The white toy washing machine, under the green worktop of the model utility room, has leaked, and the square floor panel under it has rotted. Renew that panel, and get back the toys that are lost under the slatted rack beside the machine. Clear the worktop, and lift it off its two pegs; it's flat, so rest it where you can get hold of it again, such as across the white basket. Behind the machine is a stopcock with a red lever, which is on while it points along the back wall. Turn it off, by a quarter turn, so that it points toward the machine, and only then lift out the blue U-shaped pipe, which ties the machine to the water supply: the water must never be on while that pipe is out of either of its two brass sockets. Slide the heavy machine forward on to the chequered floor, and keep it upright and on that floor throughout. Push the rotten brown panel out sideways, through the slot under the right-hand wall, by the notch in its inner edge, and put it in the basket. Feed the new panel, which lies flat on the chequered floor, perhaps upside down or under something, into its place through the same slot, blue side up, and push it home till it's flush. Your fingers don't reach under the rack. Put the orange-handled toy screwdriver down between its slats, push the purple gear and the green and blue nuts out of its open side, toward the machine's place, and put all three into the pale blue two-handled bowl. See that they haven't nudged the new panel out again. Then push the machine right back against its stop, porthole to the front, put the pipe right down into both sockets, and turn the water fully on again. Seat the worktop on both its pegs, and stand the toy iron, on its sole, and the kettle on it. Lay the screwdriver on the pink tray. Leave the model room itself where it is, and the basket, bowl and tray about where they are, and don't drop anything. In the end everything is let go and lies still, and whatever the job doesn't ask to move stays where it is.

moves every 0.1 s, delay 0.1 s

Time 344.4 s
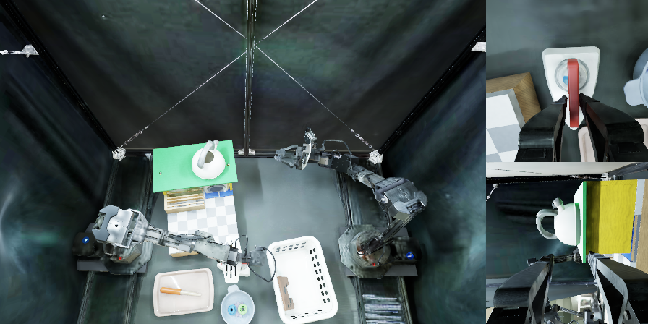C563 R533751382401499515499600501036 L498791290520598500500500400011

L502496499
L500498499
hold
hold
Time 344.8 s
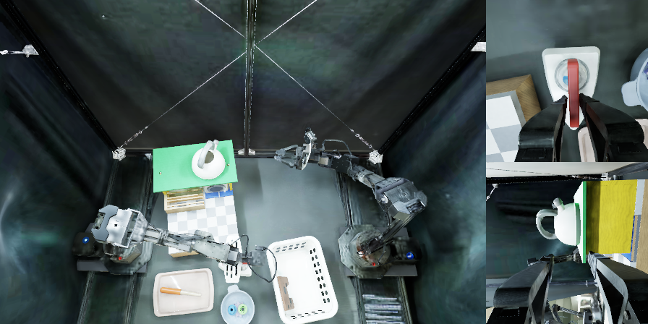C563 R533751382401499515499600501036 L499789290521598500500500400011

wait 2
L499487500500495500490
L498473500500491500490
L495457502500484500490
L490449504500481500490
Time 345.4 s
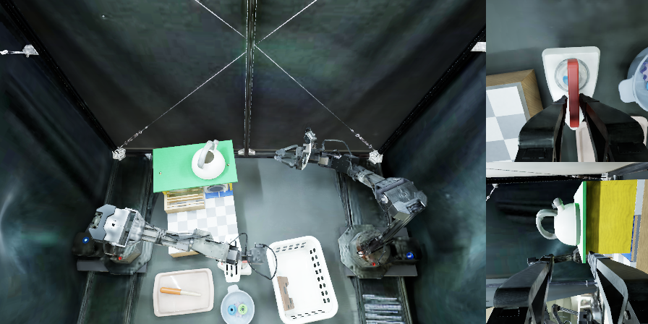C563 R533751382401499515499600501036 L498784290521598501507500400011

L483450509500479500490
L478454514500479500490
L472463519500478500490
L469468522500478500490
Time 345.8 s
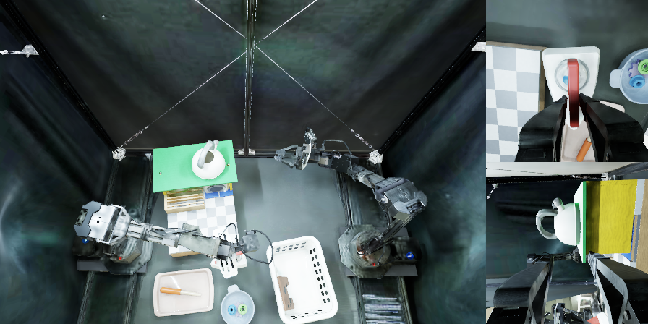C563 R533751382401499515499600501037 L492766293520598506532499405011

L466477526500479501490
L465485526501480502490
L470493522501484503490
L471493521501485503490
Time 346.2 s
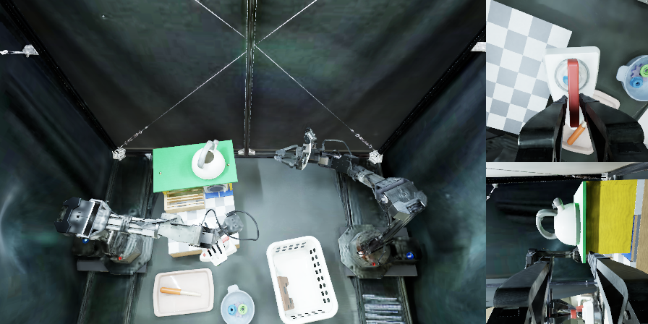C563 R533751382401499515499600501036 L481755301521597510553498415011

L469493522501484503490
L471494521500485503490
L471495522500484504490
L470494524500483504490
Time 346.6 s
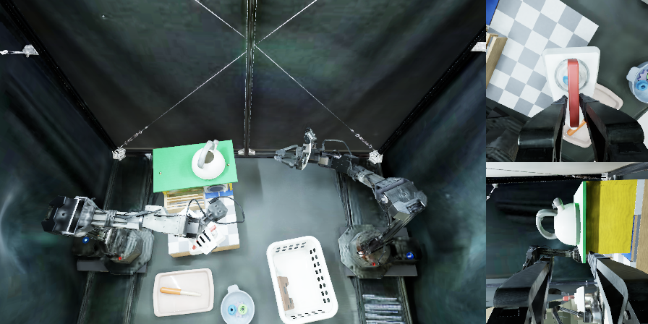C563 R533751382401499515499600501036 L472749307519597513567497426011

L473496522501484504490
L473497524501484504490
L471496525500483504490
L473497524500484504490
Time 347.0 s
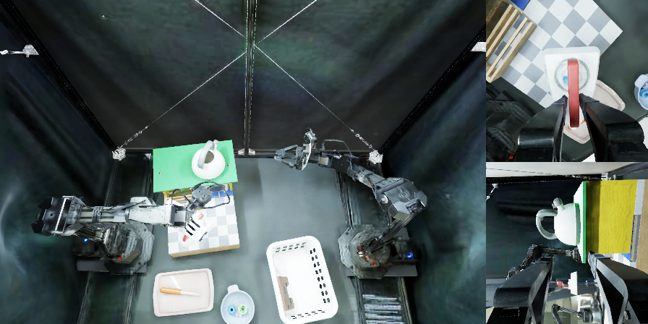C563 R533751382401499515499600501036 L462744314516597516579497439011

L474497526500484504490
L474497527500484505490
L475499527500484505490
L476498529500484504490
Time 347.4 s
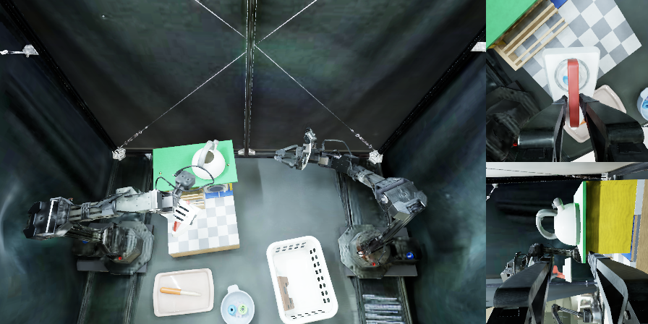C563 R533751382401499515499600501036 L453739323513597518589497454011

L478498531500485504490
L478497534499484504490
L481498537499487504490
L484498539499489503490
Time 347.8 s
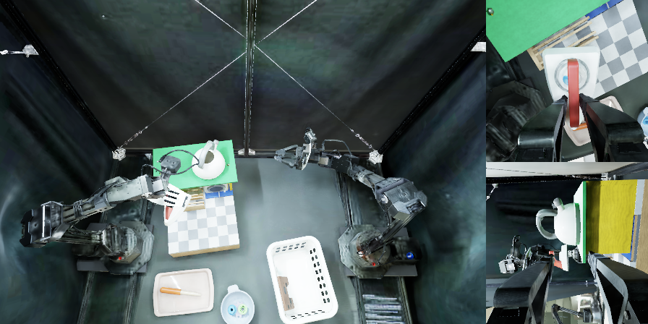C563 R533751382401499515499600501036 L444736334509598520595498470011

L487498540499490502490
L493501527499493503490
L498505530498495504490
L500506535498497503490
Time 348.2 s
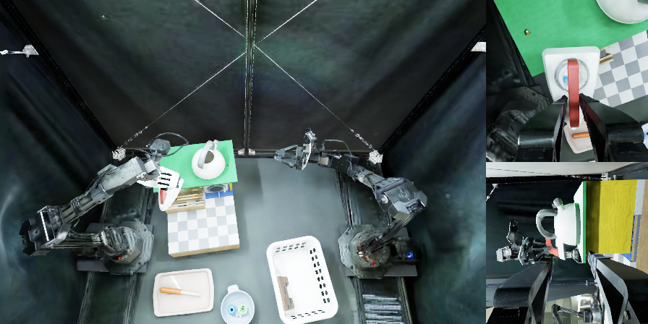C563 R533751382401499515499600501037 L439733345507597522598497480011

L498507544498496503490
L499508532498496503490
L501508532498497503490
L503508536498499502490
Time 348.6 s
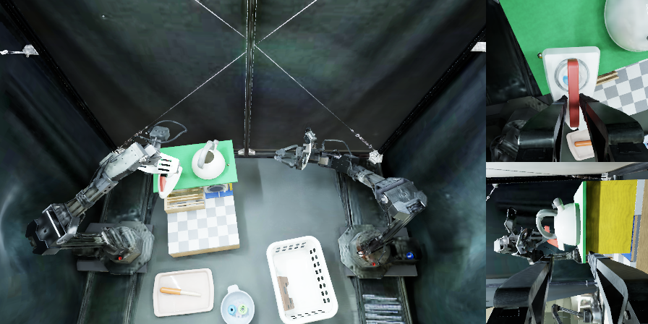C563 R533751382401499515499600501037 L437733356506597522599498483011

L502508545498498502490
L501508533498498502490
L505520528498498502490
L510530526
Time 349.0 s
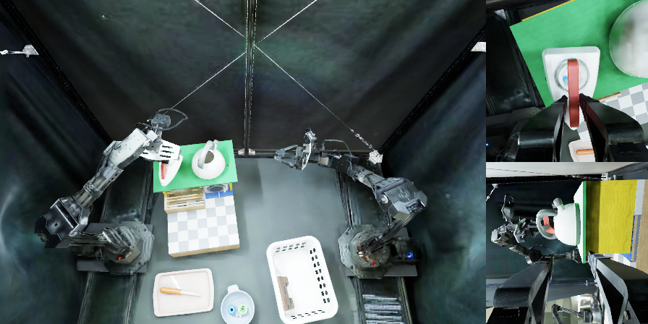C563 R533751382401499515499600501036 L437733367505597522599499484011

L509529522497499502490
L504531513497499502490
L503534506497500502490
L502529502497500503490
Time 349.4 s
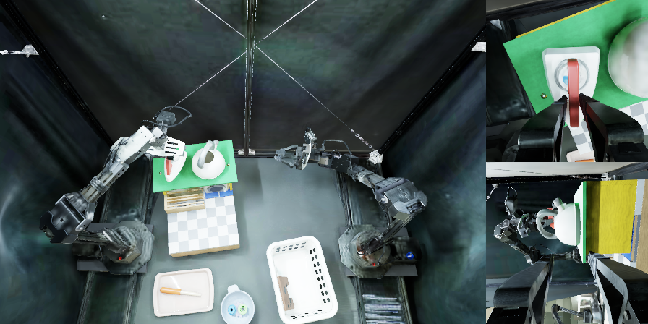C563 R533751382401499515499600501036 L439739373506597523599498484011

L501520501497500503490
L500515501497499503490
L500513502497499503490
L500513502497499503490
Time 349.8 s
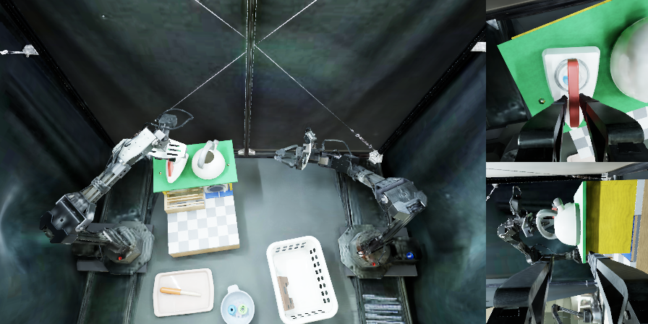C563 R533751382401499515499600501036 L440742373506597523599498484011

L500512501497499502490
L500510501497499502490
L500506501
L500504501499499501525
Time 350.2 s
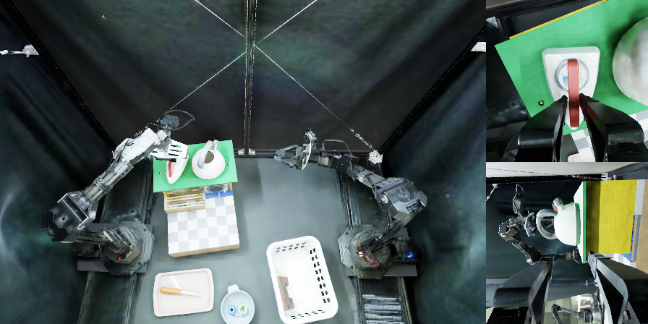C563 R533751382401499515499600501036 L440744373504598521599499484011

L499501500500500500525
L500501499500500500519
hold
hold
